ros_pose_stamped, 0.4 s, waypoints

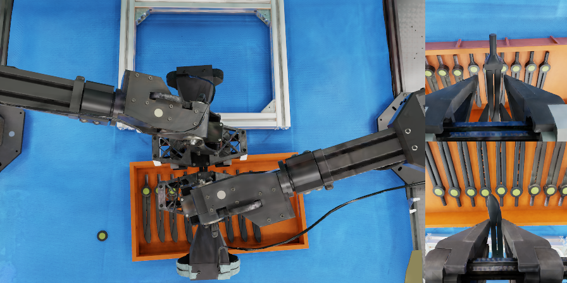R -117 -1 106, 13 -1 -99, -4 100 -2, 12. L -60 7 108, -7 -5 -100, 7 -100 5, 29. Camera -162 16 787, 19 -4 -98, 1 -100 4
right_pose: {position: {x: -0.1167, y: -0.0006, z: 0.1055}, orientation: {x: -0.023, y: 0.998, z: -0.006, w: 0.063}}
right_gripper: {position: 0.0117}
left_pose: {position: {x: -0.0601, y: 0.0071, z: 0.1084}, orientation: {x: 0.998, y: 0.035, z: -0.034, w: 0.025}}
left_gripper: {position: 0.0293}

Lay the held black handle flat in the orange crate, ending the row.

right_pose: {position: {x: -0.1167, y: -0.0008, z: 0.0840}, orientation: {x: -0.023, y: 0.998, z: -0.004, w: 0.062}}
right_gripper: {position: 0.0000}
left_pose: {position: {x: -0.0603, y: 0.0096, z: 0.1207}, orientation: {x: 0.998, y: 0.036, z: -0.034, w: 0.029}}
left_gripper: {position: 0.0311}
